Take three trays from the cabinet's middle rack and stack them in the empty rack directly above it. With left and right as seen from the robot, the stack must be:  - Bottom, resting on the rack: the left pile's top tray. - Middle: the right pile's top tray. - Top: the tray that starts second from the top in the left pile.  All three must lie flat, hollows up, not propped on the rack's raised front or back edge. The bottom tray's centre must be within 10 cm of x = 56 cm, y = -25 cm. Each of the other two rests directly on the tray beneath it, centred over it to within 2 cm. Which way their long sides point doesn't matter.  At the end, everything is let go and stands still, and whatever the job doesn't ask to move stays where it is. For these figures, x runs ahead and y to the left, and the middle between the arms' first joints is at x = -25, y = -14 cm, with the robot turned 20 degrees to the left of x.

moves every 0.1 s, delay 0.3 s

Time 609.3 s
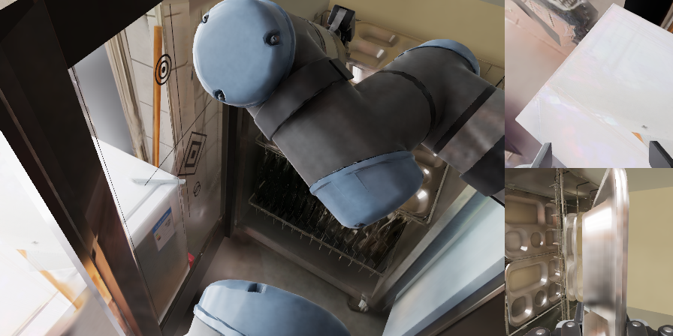C548 R541572370548543576524410536031 L384604319491587548599501516087

R545527564511501492490
R546525566510500493490
R547524568508500494490
R548522570507500494490
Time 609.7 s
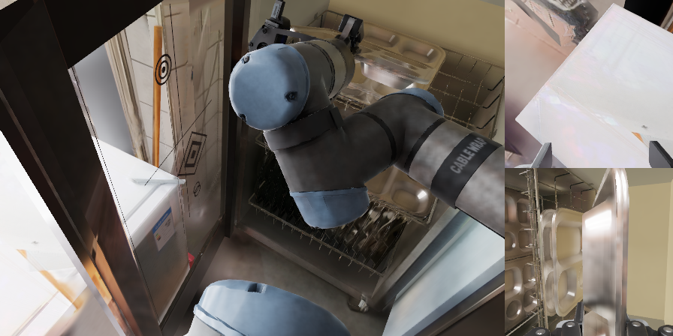C548 R550579385551532580518405526031 L384604319491587548599501516087

R548521571507500495490
R548520571506500495490
R544520565506500496490
R540519559505500496490
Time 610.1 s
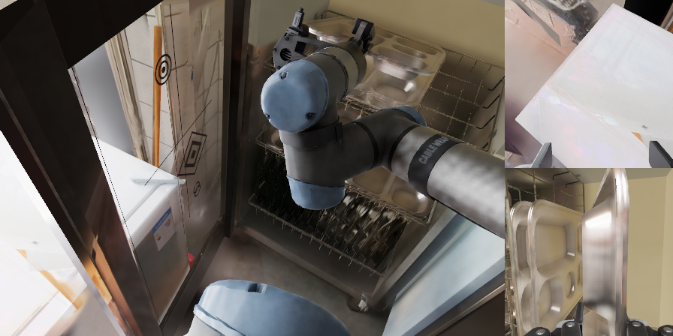C548 R560583399552524582514403520031 L384604319491587548599501516087

R530521546504500497490
R522522534503500498490
R514519522
R508516513
